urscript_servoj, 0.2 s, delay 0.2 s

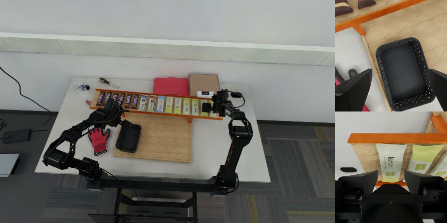R joints 0 119 70 -10 -1 1, 478 -333 194, 52 1 -85, 1 100 2, 52. L joints -15 83 44 -27 2 6, 301 246 252, 39 -16 -91, -37 -93 0, 64. Camera -164 -39 1213, 51 1 -86, 7 -100 3
servoj([0.0021, 2.0782, 1.2254, -0.1704, -0.0131, 0.0161]) # right
rq_move(87) # right
servoj([-0.2671, 1.4554, 0.7669, -0.4700, 0.0382, 0.1061]) # left
rq_move(50) # left

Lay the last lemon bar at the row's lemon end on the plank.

servoj([0.0041, 1.9152, 1.1687, -0.2735, -0.0121, 0.0176]) # right
rq_move(50) # right
rq_move(46) # left
